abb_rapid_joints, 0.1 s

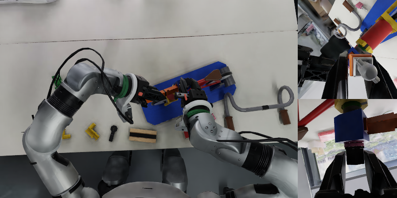R joints -118 -82 95 -41 -31 7 56, 317 -94 235, 80 14 -58, 0 97 24, 20. L joints -117 49 -96 25 45 -63 25, 282 -26 219, -7 -79 -61, 57 47 -67, 13. Camera 176 -7 862, 15 2 -99, 3 -100 -1
T_ROB_R: MoveAbsJ [-118.0,-82.4,94.5,-41.5,-31.0,6.6,56.2], vmax, fine, tool0;
T_ROB_R: g_MoveTo 19.9;
T_ROB_L: MoveAbsJ [-116.7,49.2,-95.9,24.6,45.0,-62.9,25.4], vmax, fine, tool0;
T_ROB_L: g_MoveTo 13.4;

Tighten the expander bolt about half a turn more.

T_ROB_R: MoveAbsJ [-118.3,-82.1,94.4,-41.8,-31.6,6.8,56.6], vmax, fine, tool0;
T_ROB_R: g_MoveTo 0.0;
T_ROB_L: g_MoveTo 0.0;
